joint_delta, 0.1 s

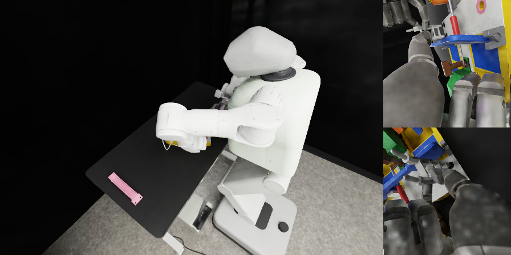R joints 106 -57 -55 111 134 -16 -12, 351 -147 111, 80 36 -49, 51 -82 24, 6, tips -39 -88 191, -40 -101 193, -24 -79 96, -4 -83 91, 16 -88 80. L joints 103 -29 -63 106 4 -36 21, 331 32 96, -13 -84 -52, 75 26 -61, 93, tips -57 44 199, -59 153 198, -25 76 100, -5 79 94, 14 83 85. Camera -22 656 935, 36 -57 -74, -84 -54 0

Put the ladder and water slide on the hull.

R481492519498498502504494t500500500r500500500l500500500 L500500500500500500500502t500501500i500500500r500500500
